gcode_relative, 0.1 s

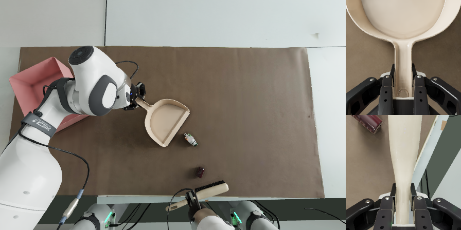R 169 -70 109, -4 16 -99, -96 -29 -1, 21. L 594 145 89, -16 -23 -96, -81 58 0, 29. Camera 456 -1 756, 12 0 -99, -1 -100 0

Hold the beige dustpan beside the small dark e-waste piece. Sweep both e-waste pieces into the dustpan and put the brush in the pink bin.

T1 G91 G1 X0.0 Y0.0 Z0.0 A0.0 B0.0 C0.0 S0.1
T2 G91 G1 X0.0 Y0.0 Z0.0 A0.0 B0.0 C0.0 S0.2
